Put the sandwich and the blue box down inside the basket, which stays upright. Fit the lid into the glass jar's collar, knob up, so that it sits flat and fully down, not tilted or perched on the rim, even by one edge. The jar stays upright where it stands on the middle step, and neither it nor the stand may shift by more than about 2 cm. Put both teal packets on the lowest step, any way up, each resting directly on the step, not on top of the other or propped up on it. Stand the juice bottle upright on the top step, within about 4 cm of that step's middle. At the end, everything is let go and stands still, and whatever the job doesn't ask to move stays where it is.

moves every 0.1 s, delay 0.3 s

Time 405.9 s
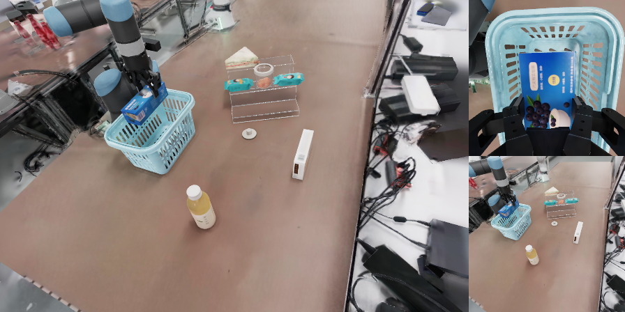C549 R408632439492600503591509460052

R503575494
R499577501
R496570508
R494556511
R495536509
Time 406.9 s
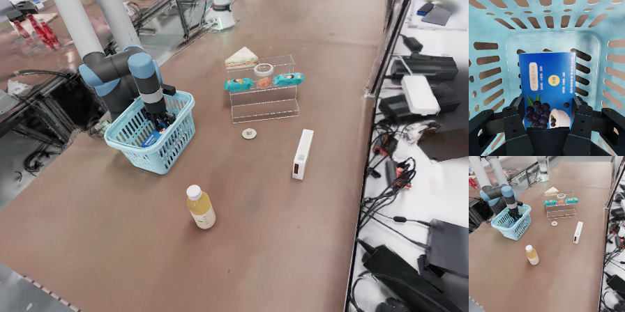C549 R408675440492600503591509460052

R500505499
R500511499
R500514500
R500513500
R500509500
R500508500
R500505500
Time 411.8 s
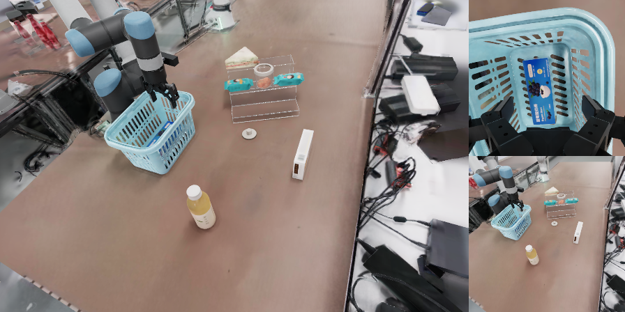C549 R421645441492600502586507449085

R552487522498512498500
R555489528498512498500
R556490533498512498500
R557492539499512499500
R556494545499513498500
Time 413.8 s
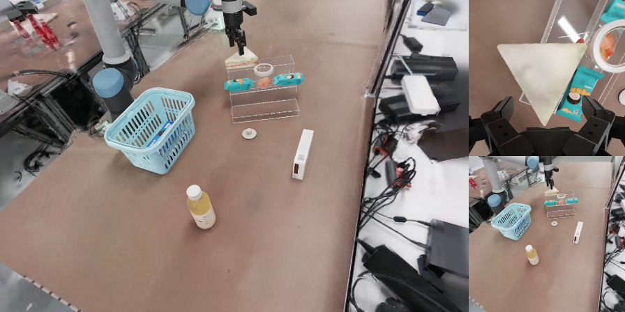C549 R487638512499600500542500409085

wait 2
R500506500
R500511500
R500515500
R500516500
R499516499
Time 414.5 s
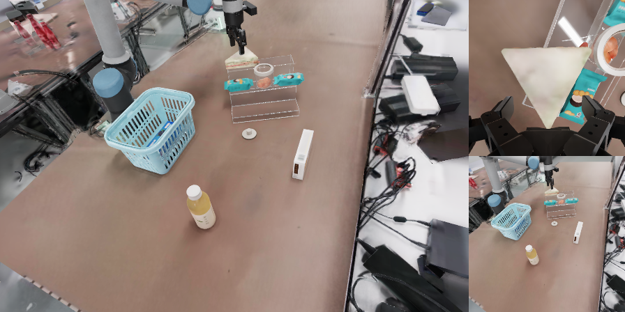C549 R487639513500600500542500409085

R499517500
R499517500
R499517500
R499515500
R499513500
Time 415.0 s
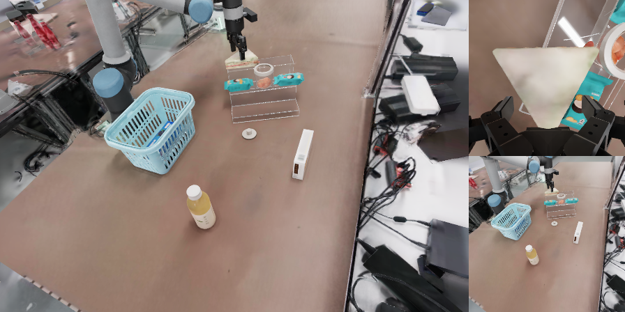C549 R487646513500600500542500409085

R499510500
R499508500
R499506500
R499506500
R498504500
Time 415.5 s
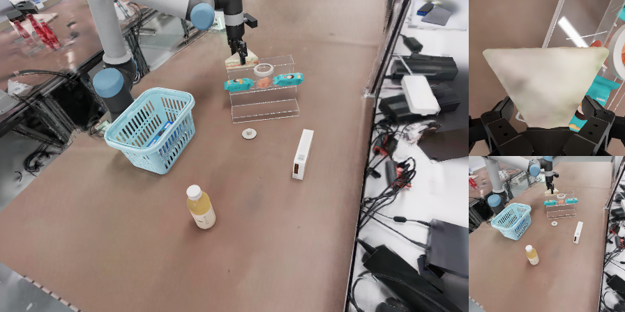C549 R487651513500600500542500409085

R499504500
R499502500500499500482
R499502500500499500482
R499501500500499500466
R499501500500500500478
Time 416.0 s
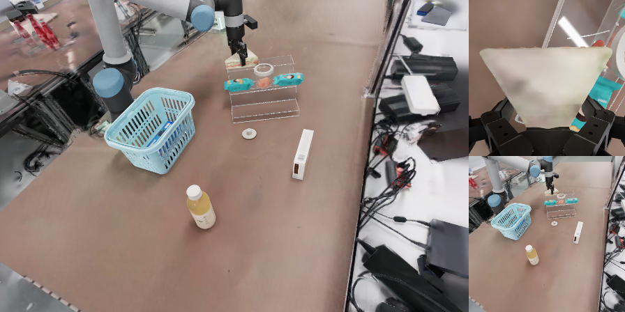C549 R487652513500600500542500409083

R499500500500500500469
R499499500500500500470
R499487499500500500470
R499476499
R497470497500502500490
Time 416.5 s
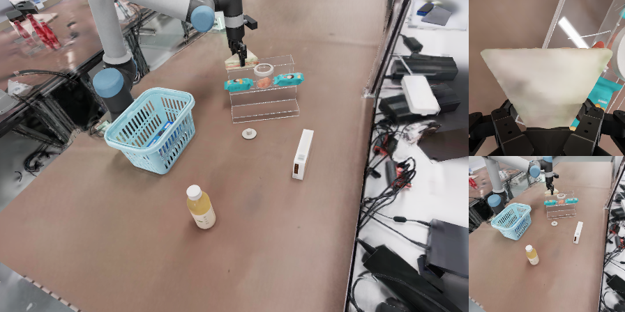C549 R487652513500600500543500410070

R495473495500504500490
R496483496500503500490
R499491498
R501497500
R502497499
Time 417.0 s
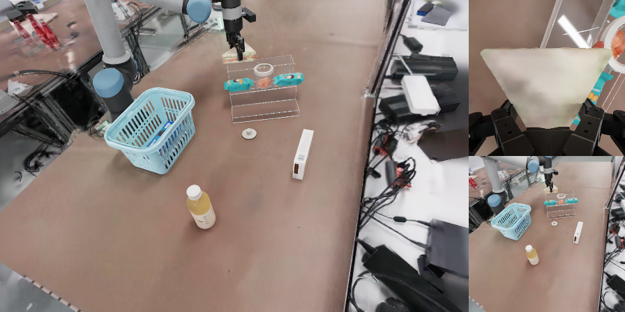C549 R485644512499600500540500408070

R502497500
R501498500
hold
hold
hold
hold
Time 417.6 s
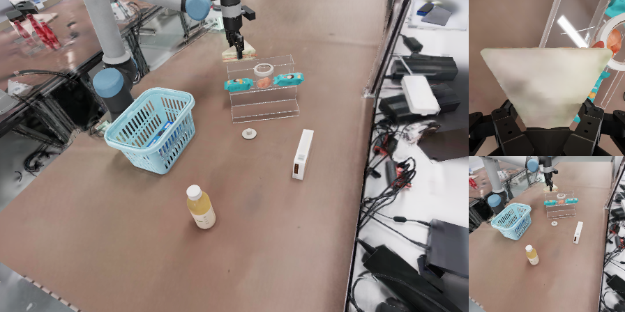C549 R485642511499600500540500408069

R498498494500502500490
R493494479500506500490
R485488457500513500490
R474483436500519500490
R461480421500526500490
R447480413500530500490
R435483413500534500490
R424486418500537500490
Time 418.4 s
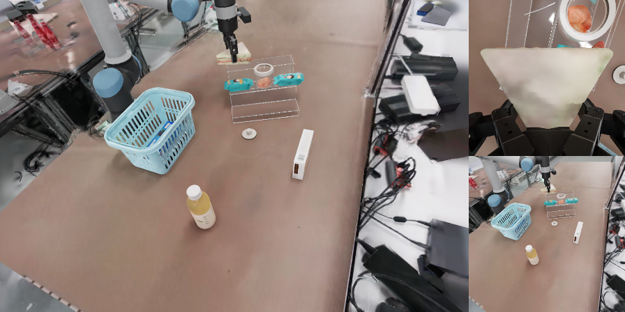C549 R478636491500600500520500402069

R417492428500539500490
R412498440500540500490
R413504454501540500490
R418510468501539500490
R426514480500536500490
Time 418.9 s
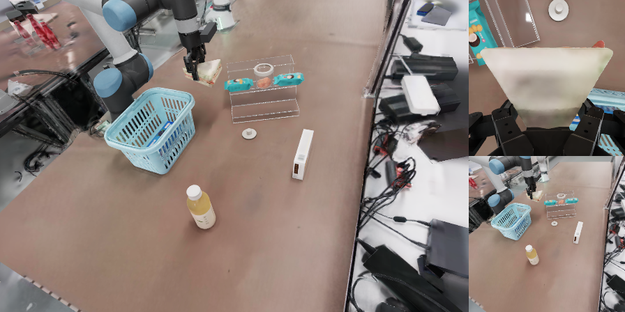C549 R445630455500600500464500407069

R436518489500533500490
R447519495500529500490
R459518499501525500490
R471515501500518500490
R483510501501512500490
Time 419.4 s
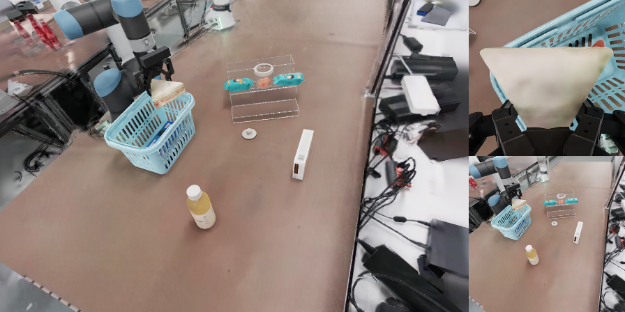C549 R413636445500600500420500440069

R493506501500505500490
R498503501
R499502501
R499502500
R500502500
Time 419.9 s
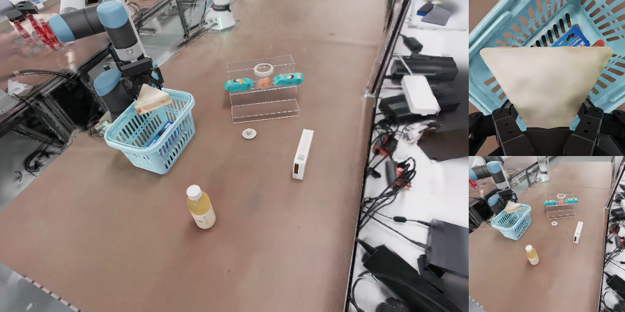C549 R406639445501600500411500455068

R500502500
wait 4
R501507498
R503524495
R505545493
R505561494
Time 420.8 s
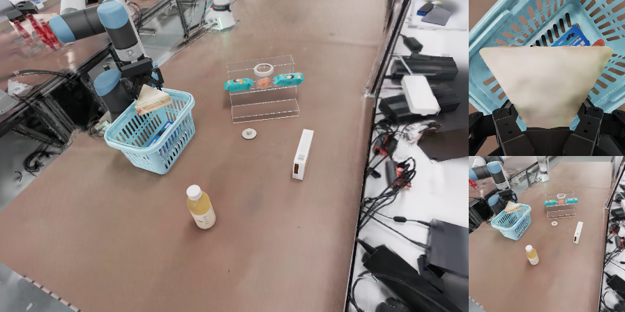C549 R405640445500600500411500455068

R504565498
R501557503
R500539505
R499518504
R500505501
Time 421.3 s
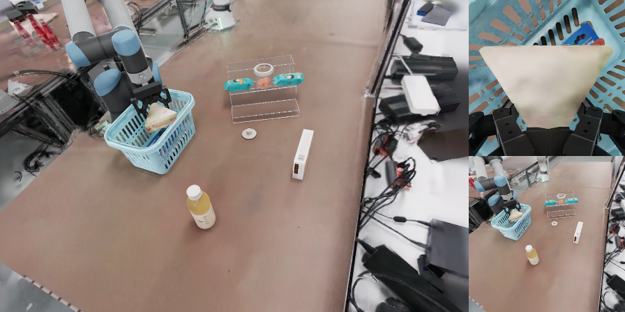C549 R407664443500600500411500455067

hold
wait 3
R500505500
R500511500
R500514500
R500513500
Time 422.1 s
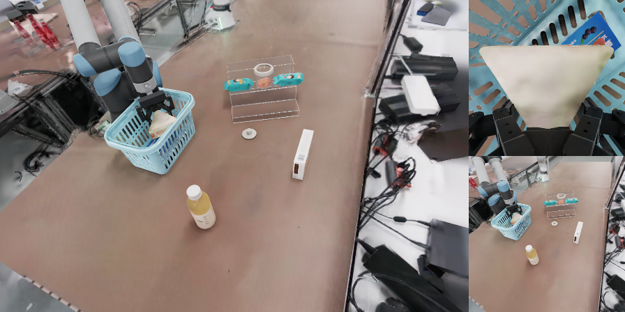C549 R407669444500600500411500455067

R500510500
R500508500
R500505500
R500503500
hold
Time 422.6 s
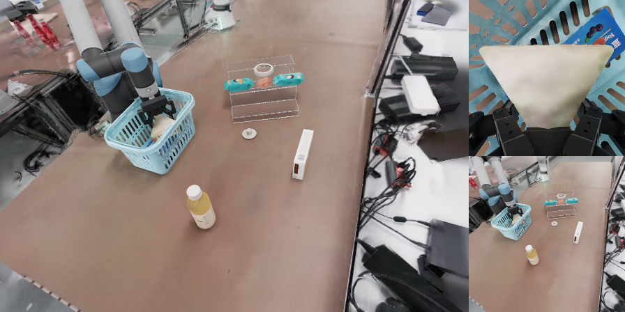C549 R407674444500600500411500455067

R500501501
R500501501500500500519
R500501500500500500519
R500500500500500500519
R500500500500500500512
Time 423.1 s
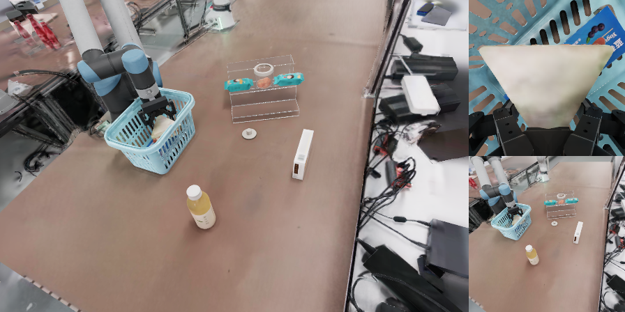C549 R407675444500600500411500455066

hold
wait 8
R500485500
R500471500
R502451500500499500495
R503443501500498500495
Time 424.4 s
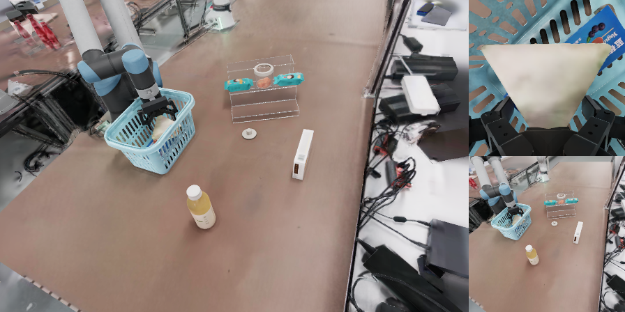C549 R407674444500600500411500455085

R509437505499492499500
R513439508499487498500
R514450509499485498500
R511461507499488499500
R506479504499494499500
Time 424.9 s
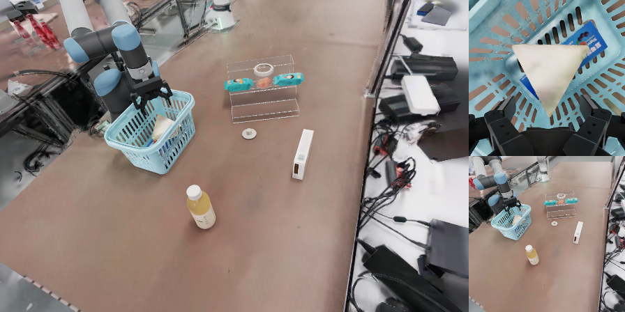C549 R409650446501600500415501448080

R503490501
hold
hold
hold
R504499500499498500500
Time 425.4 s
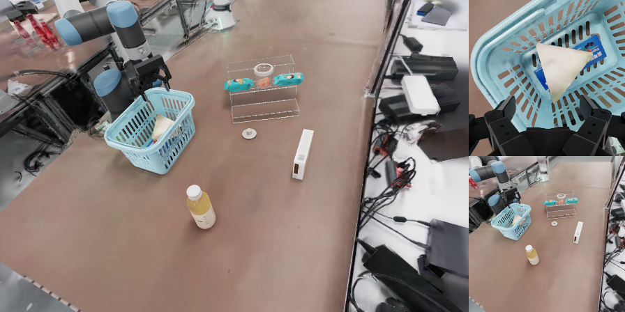C549 R412641448502600499420501440080

R514498500499493500500
R530498502498485499500
R546499506498478498500
R561502514498473497500
R572506525498469497500
R580511539498466497500
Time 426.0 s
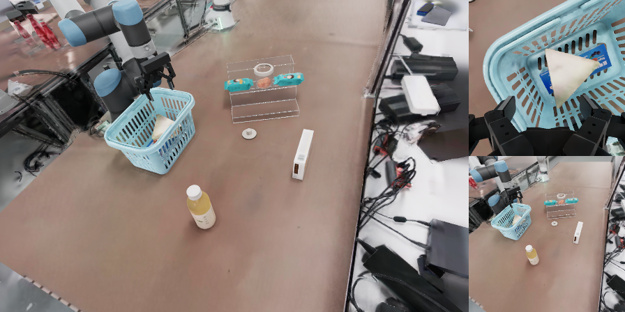C549 R421640449503600498431501428080

R580516553497466496500
R576521565498467496500
R565523571499470496500
R553523570499473497500
R537520559499479497500
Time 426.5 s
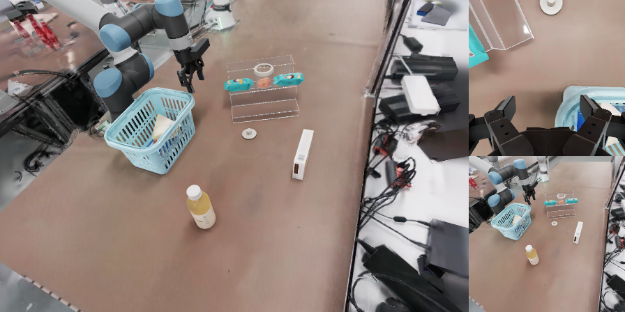C549 R454646468510599498474500403080

R522513540499487498500
R509506518500495499500
R504501505
hold
hold
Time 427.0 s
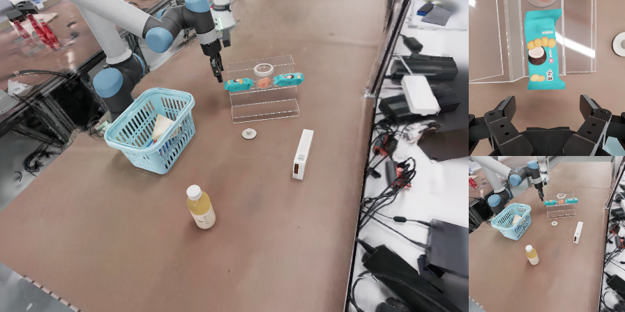C549 R469653491514599500503500400080

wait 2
R500505499
R500510499
R499515498
R499515498
R499516498
R500516499
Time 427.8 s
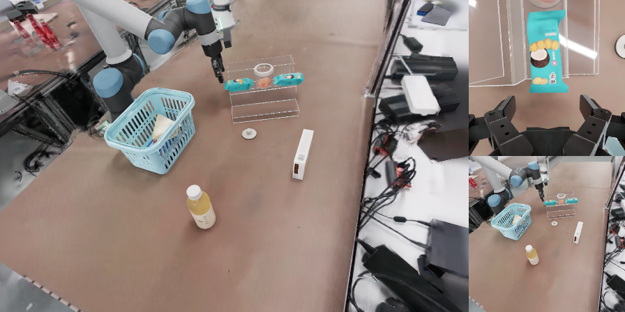C549 R470656491514599500503500400080

R500517500
R500516500
R500514500
R500512500
R499510500
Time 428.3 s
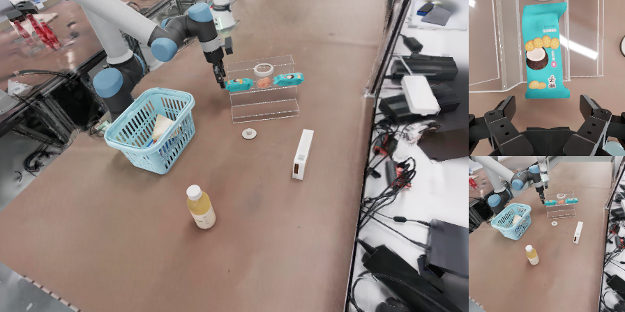C549 R470662490514599500503500400080

R499508500
R499506500
R499505500
R498504501
R498503501
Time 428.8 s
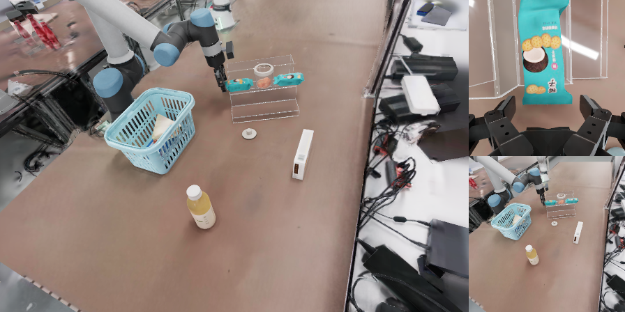C549 R471666490514599500503500400080

R498502500500500501482
R498502500500500501482
R498501500500500501464
R499500500500500500479
R499499500500500500477
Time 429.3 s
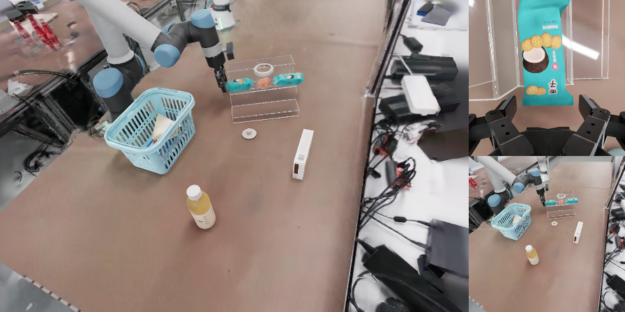C549 R471666490514599500503500400071

R500498500500500500482
R498486495500500500483
R497474490500500500483
R497468483500500500483
R499471480
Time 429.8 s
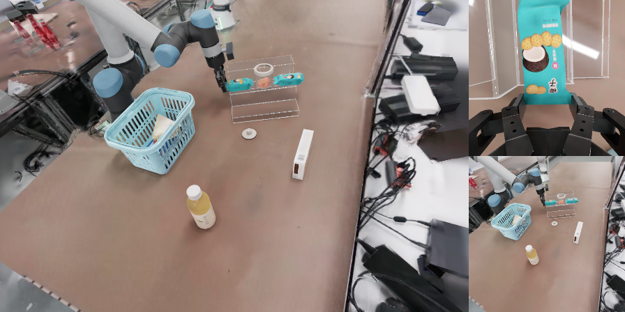C549 R470666490514599500503500400054

R500483485
R501491493
R501498499
R501498499
R501498500
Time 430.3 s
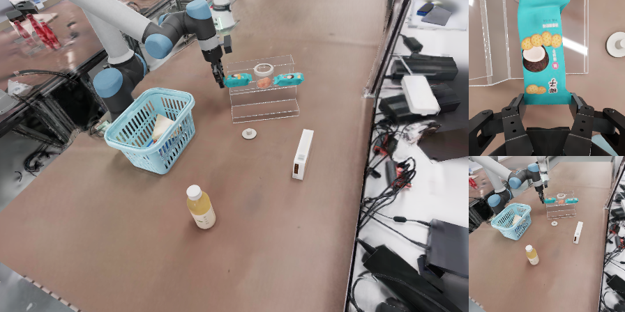C549 R469656484513599500503500400054

R501498500
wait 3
R500501494
R500503489
R500504485
R500506485
R500507485
R500507485
R501507485
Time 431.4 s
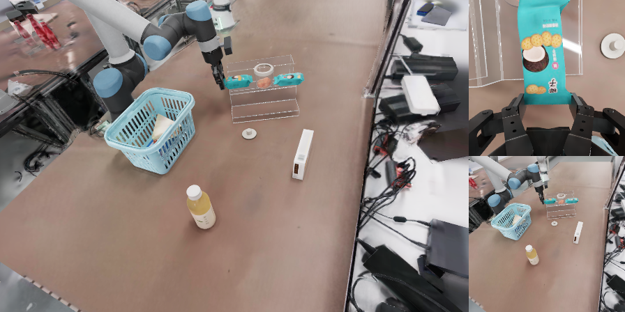C549 R470656479514599500503500400054

R502507485
R502510486
R502511487500499500490
R502514490
R501515492
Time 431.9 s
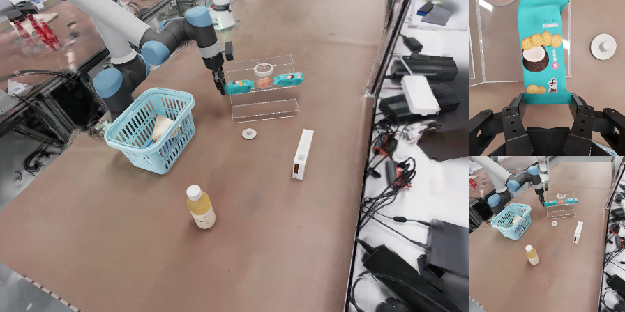C549 R471659473514599500503500400054

R500518496
R499518498
R499519500
R499519500
R499519500
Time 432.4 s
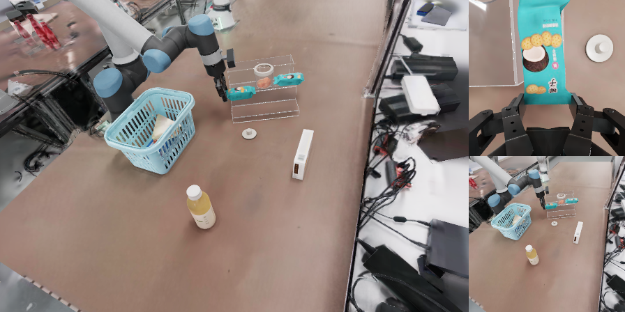C549 R472665469514599500504500400054

R498519500
R498519500
R498519500
R499519501
R498519501
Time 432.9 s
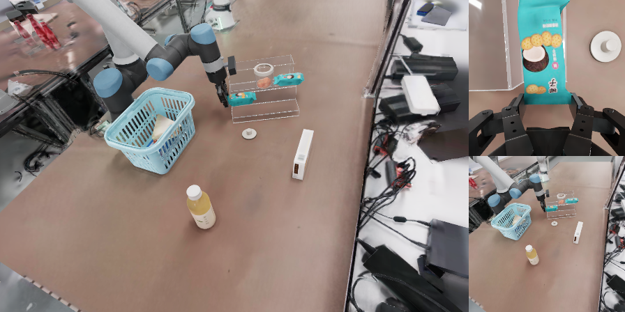C549 R472672469514599500504500400054

R498518501
R498516500
R498512500
R498510501
R498508501
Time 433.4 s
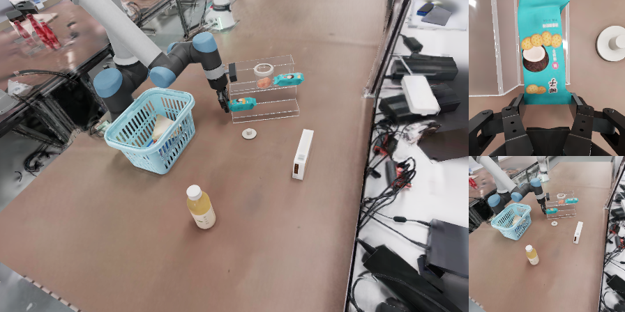C549 R472678469514599500504500400054

R498507501
R498505501
R498504501
R498503501500500501523
R498503501500500501523
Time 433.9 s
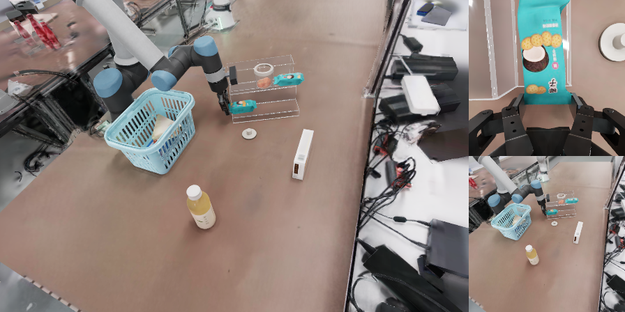C549 R472681469514599500504500400054

R499502501500500500523
R500501500500500500514
hold
hold
hold
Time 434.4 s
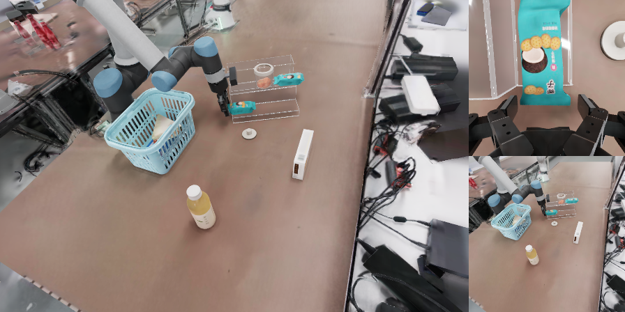C549 R472681469514599500504500400077

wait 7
R499489500
R498478500
R497462500
R498453500
R499448499
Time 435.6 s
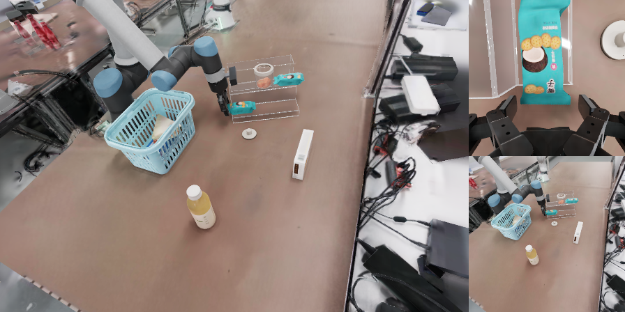C549 R471679469514599500504500400077

R500449499
R500459499
R500467500
R500483500
R500492500
